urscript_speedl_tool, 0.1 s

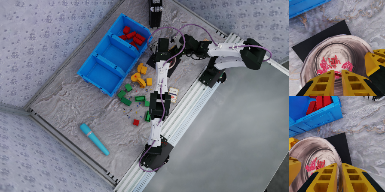R 169 1225 528, -65 72 26, 63 30 71, 6. L 112 1208 474, 8 93 37, 84 -26 47, 11. Camera 1290, 1 98 20, 100 -1 0

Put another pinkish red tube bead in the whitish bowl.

speedl(in_tool([0.000, 0.000, 0.000, 0.00, 0.00, 0.00]), a=5) # right
rq_move(250) # right
speedl(in_tool([0.001, 0.000, -0.007, 0.00, 0.00, 0.00]), a=5) # left
rq_move(255) # left
